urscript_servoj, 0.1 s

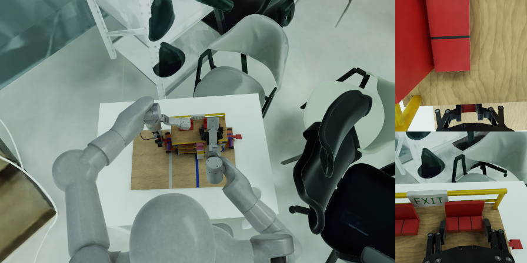R joints 11 20 -36 -109 45 36 -54, 518 -123 154, 87 -5 -48, -3 -100 5, 59. L joints -84 13 109 -53 -27 34 -62, 519 98 78, 0 -6 -100, -100 -1 0, 22. Camera 18 -35 1278, 40 -2 -92, -7 -100 -1
servoj([0.1962, 0.3445, -0.6364, -1.9008, 0.7937, 0.6365, -0.9347]) # right
rq_move(41) # right
servoj([-1.4578, 0.2355, 1.9007, -0.9276, -0.4784, 0.5916, -1.0859]) # left
rq_move(176) # left

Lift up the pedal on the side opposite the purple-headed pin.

servoj([0.2036, 0.3401, -0.6515, -1.8967, 0.7879, 0.6452, -0.9386]) # right
rq_move(190) # right
servoj([-1.4581, 0.2287, 1.8971, -0.9290, -0.4801, 0.5928, -1.0835]) # left
rq_move(201) # left
